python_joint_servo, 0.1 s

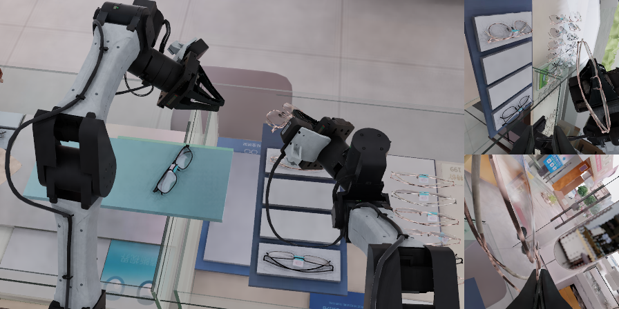R joints 11 92 44 42 -33 -56, 425 -57 215, 72 69 -9, 48 -39 79, 2. L joints 1 124 123 -89 57 -5, 416 97 225, 1 -84 -54, 10 -54 83, 15. Camera -155 -65 976, 52 12 -84, 22 -98 0
right.servo_j([0.186, 1.605, 0.760, 0.731, -0.583, -0.976])
right.gripper.move(0.002)
left.servo_j([0.022, 2.164, 2.141, -1.556, 0.997, -0.083])
left.gripper.move(0.015)

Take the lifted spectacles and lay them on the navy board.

right.servo_j([0.209, 1.520, 0.718, 0.595, -0.489, -1.067])
right.gripper.move(0.000)
left.servo_j([0.088, 2.203, 2.084, -1.573, 0.923, 0.108])
left.gripper.move(0.016)
